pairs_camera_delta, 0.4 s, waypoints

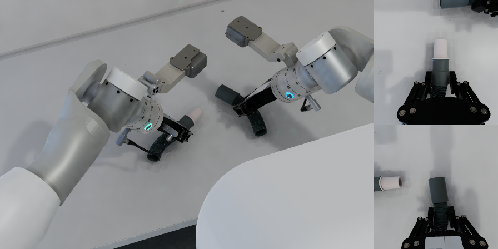R 111 -39 1009, -38 20 90, 68 -60 42, 25. L -16 8 976, 34 16 93, 76 53 -37, 28. Camera 842, 0 -57 -82

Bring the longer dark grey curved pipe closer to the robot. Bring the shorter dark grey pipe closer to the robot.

R: position x=-3 y=-7 z=-17 rotation rx=+0.4 ry=-0.3 rz=+0.1 grip=-14 | L: position x=-2 y=-7 z=-17 rotation rx=+0.5 ry=+0.0 rz=-0.1 grip=-17
